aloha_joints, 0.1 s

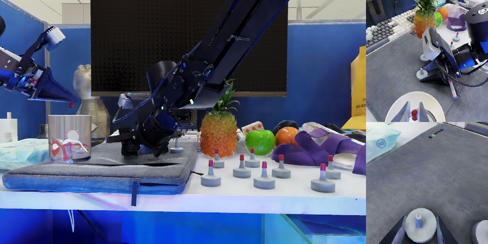R joints 36 144 107 9 -4 -3, 552 95 31, 67 56 -49, 64 -77 -1, 33. L joints 3 108 73 -5 50 34, 485 199 145, 53 -74 -41, -81 -58 2, 10. Camera -25 -14 116, 100 -1 -3, -1 -100 0
[0.050, 1.883, 1.283, -0.094, 0.870, 0.592, 0.12, 0.622, 2.517, 1.870, 0.164, -0.078, -0.046, 0.38]

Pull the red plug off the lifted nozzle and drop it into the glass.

[0.050, 1.884, 1.283, -0.094, 0.870, 0.592, 0.25, 0.621, 2.517, 1.865, 0.156, -0.079, -0.048, 0.50]
